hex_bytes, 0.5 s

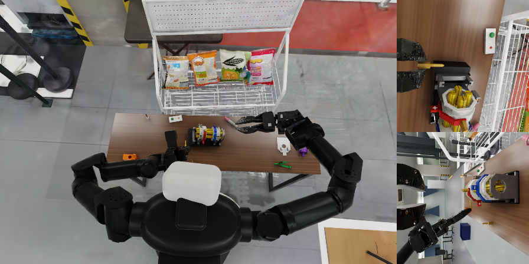R 178 1048 417, -94 34 -1, 0 0 -100, 21. L -77 1213 362, 17 86 49, 98 -21 2, 12. Camera 1327, -1 94 35, 100 1 0

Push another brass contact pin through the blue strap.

800800800800800800C956D8A607CC76481079AFFF
